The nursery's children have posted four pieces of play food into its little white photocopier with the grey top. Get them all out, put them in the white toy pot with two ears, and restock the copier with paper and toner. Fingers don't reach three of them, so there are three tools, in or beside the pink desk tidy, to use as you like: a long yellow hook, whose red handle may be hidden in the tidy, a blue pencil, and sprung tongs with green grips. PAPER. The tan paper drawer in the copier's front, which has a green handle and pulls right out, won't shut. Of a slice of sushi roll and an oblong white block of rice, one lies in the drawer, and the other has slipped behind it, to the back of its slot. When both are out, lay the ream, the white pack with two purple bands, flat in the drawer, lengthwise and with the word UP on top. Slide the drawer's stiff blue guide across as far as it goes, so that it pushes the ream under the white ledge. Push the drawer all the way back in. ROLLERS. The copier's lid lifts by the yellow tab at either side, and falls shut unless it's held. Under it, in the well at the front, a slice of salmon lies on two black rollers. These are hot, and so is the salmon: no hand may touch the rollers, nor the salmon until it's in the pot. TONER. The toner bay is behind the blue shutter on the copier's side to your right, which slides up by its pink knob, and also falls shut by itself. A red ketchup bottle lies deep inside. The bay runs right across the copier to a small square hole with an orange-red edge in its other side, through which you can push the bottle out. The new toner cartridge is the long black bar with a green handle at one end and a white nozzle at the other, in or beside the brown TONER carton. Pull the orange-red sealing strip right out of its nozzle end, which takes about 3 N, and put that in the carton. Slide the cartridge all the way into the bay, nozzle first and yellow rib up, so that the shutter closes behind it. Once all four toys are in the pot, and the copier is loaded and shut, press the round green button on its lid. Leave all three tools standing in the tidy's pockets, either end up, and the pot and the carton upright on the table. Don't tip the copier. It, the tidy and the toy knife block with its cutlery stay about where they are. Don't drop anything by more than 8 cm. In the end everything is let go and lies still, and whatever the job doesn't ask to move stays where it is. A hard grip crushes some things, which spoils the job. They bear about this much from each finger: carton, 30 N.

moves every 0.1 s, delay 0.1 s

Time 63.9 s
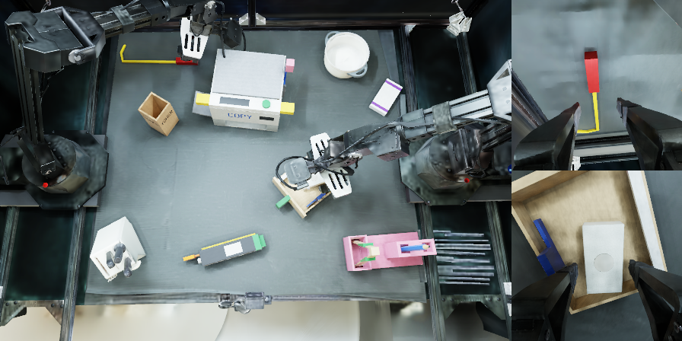C575 R533725305481598492468501595051 L448714386469595500498500400037

L501504503
L501503502
L501502502
L501500502
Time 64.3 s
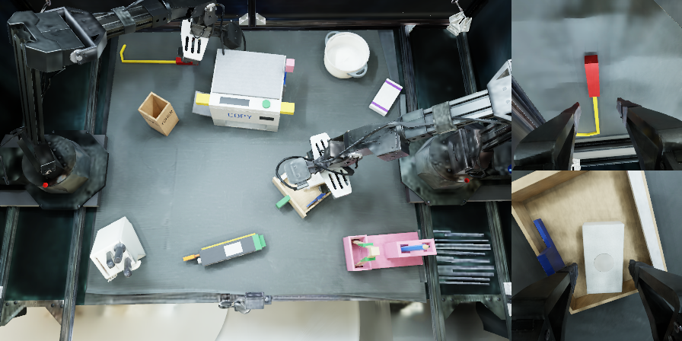C575 R533725305481598492468501595051 L448716386469595500498500400037

L501499503
L501498502
L501498503
L501498502
L502498502
L502498501
L502497501
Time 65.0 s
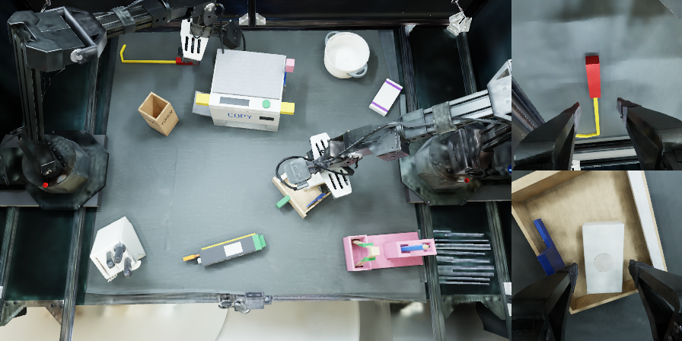C575 R533725305481598492468501595051 L448717387470595500499500400037

L502498500
L501498501
L501498501
L501498501
L501498501
L501498501
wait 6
R501500500500500500460 L499508501500499500500
R500499500500500500460 L498517502
R501500500500500500463 L497521502
